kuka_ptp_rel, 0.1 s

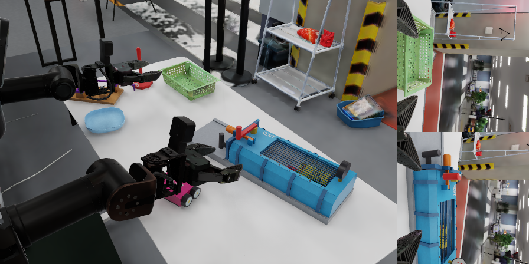R joints 18 -19 -3 -115 -13 17 5, 500 -274 118, 95 15 -28, 17 -98 8, 94. L joints 12 9 -4 -105 12 0 9, 536 244 142, 100 5 -7, 5 -100 7, 94. Camera 63 -853 722, 40 70 -59, 87 -50 0

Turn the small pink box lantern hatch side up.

R: PTP_REL {A1 -0.37, A2 -5.12, A3 -0.48, A4 2.52, A5 -0.83, A6 -2.27, A7 7.70}
